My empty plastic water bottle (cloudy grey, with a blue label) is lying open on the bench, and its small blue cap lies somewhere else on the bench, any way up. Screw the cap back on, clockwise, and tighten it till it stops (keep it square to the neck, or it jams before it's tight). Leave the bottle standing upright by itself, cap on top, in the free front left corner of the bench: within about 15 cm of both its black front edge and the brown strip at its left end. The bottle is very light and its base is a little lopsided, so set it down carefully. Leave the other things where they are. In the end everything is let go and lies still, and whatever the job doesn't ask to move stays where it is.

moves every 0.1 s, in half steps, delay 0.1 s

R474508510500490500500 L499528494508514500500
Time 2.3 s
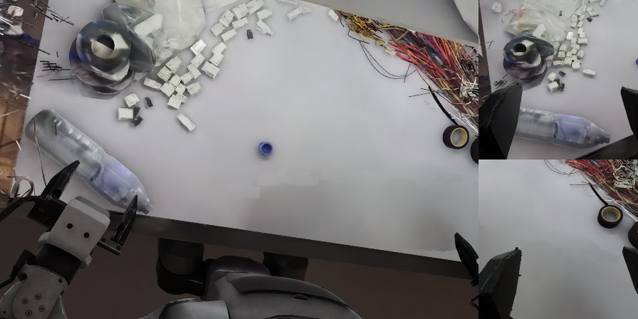C604 R645679196474558577596506527080e621665135 L492660225544560567584499446080e472657162

R449518520502480500500 L497554488518528498500
R428524527502474501495 L497574486525538502500
R423524531504472501495e492502492 L503578489526544506500
R423522531504470501494e496494491 L503580487526544506500
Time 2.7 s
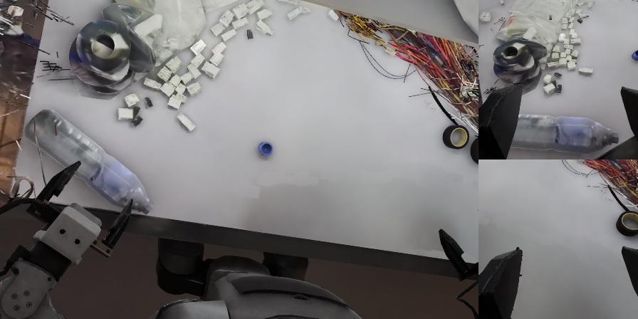C604 R636682199465557574592506539076e620667135 L491670223557549566575504433080e478666154

R421522531504470501500 L502582483524544507500
R420520534504470501500 L502576483523546509500e515528503
R421522531504470501500 L502570483519544512500e503514512
R421524529502470501495 L504556483518544516500
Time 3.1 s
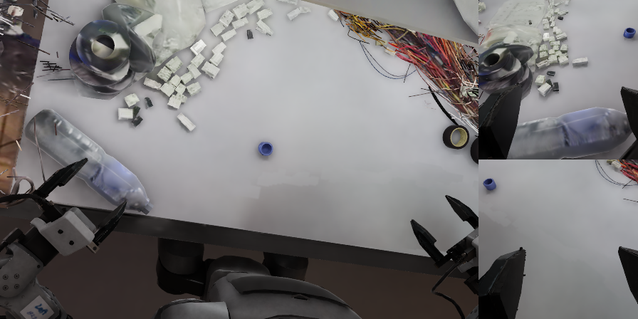C604 R625686204454556569585506552073e620668135 L491682221569542559559514421080e482673154

R423526529502472501495 L505544485517542519500
R422528527502472501494 L503532487514542525500
R422526527504472501500 L502524489511540530500e472472521
R422526527502472501500e508512527 L502516489512540532500
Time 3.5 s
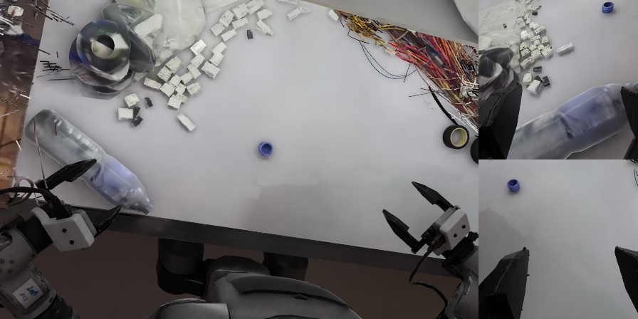C604 R612690209442555561575506566067e620670139 L491689218577545545537526411080e481674158

R422526527502470501500e509512531 L502512491511538528500
R420528525502470501495 L502508493513538528500
R420528525502470501495 L502508493511538528500
R422528525502472500494 L502510491511538528500
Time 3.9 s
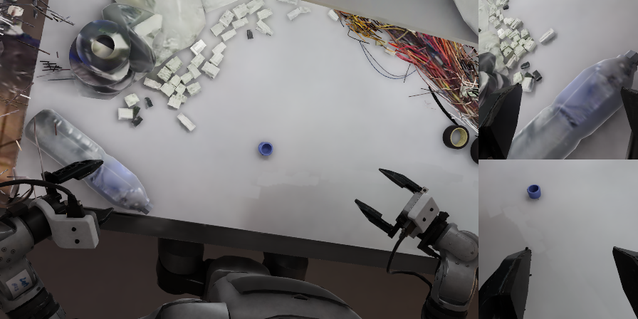C604 R599694214433553551563505578063e621673145 L490693217576558531511535407080e476669162

R420528525502472501500 L502510491511538528500
R422528525502472501500 L500512492511540530500
R421530523500470502500 L500512492511540530500
R421528523500470502495 L498512492511540530500
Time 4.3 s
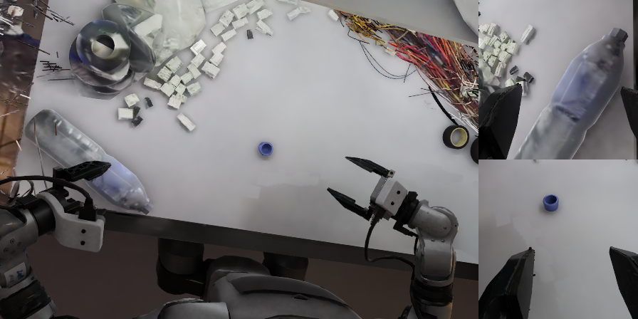C604 R587698219425552541549503587059e621677153 L490695216570569518485540409080e473665165

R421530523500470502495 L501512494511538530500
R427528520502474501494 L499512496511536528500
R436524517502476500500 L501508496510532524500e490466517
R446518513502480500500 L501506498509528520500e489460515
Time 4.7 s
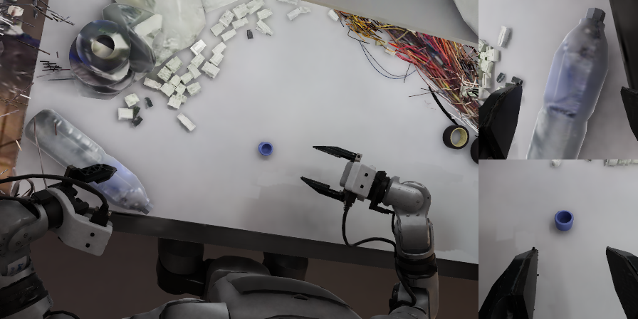C604 R575703223419551529535503594052e619680163 L490698214561579509461539417080e472662168

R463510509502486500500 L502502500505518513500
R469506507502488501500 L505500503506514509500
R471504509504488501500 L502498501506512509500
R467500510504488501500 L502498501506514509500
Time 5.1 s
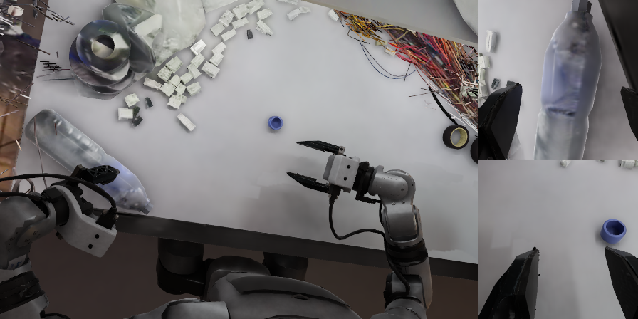C604 R570706225418552523529503596052e617682168 L489699214554584504449537422080e471657170

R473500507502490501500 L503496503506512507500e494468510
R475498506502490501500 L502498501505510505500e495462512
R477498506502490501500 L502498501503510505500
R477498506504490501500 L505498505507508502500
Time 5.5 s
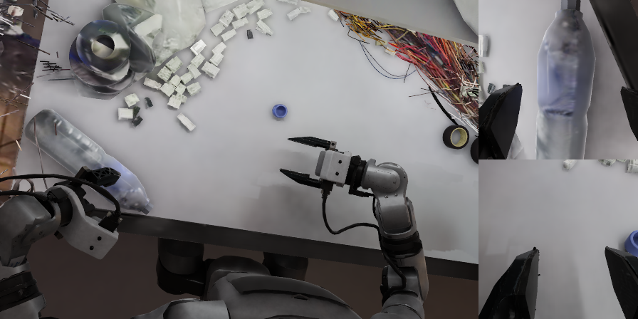C604 R567707226417552520525503597052e616683171 L489700213550587502443535426080e470654171

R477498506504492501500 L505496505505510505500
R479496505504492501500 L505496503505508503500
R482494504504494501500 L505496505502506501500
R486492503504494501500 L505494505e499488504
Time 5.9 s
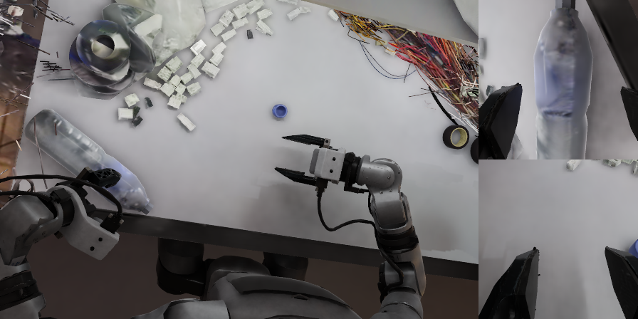C604 R565708227416552518522503597052e615683173 L489701213548588501440534428080e470653172

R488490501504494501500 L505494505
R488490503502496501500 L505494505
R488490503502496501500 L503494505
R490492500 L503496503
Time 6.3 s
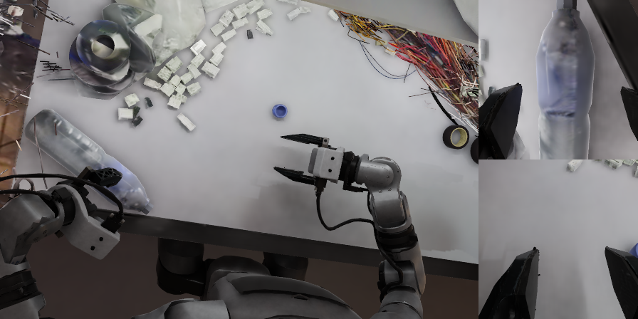C604 R564708227416552517521502598052e615683173 L489700213548588501439534429080e470652172

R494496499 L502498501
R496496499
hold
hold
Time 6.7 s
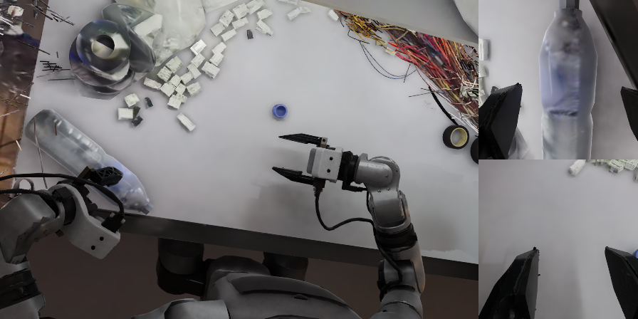C604 R563707227416551517520501598052e614683174 L489700213548588502439535429080e470652172

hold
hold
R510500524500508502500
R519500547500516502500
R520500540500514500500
